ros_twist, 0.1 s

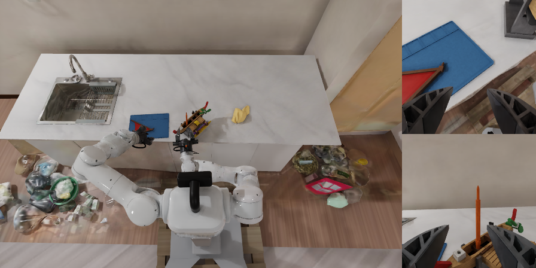R 491 79 195, 99 9 4, 10 -99 -6, 49. L 502 308 91, 50 -36 -79, -61 -79 -2, 44. Camera -182 -29 1351, 48 1 -88, -2 -100 -2

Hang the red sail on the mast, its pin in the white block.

right_twist: {linear: {x: 0.000, y: 0.021, z: 0.009}, angular: {x: -0.12, y: -0.03, z: 0.01}}
right_gripper: {position: 0.050}
left_twist: {linear: {x: 0.039, y: 0.142, z: -0.045}, angular: {x: -0.09, y: -0.16, z: 0.06}}
left_gripper: {position: 0.045}
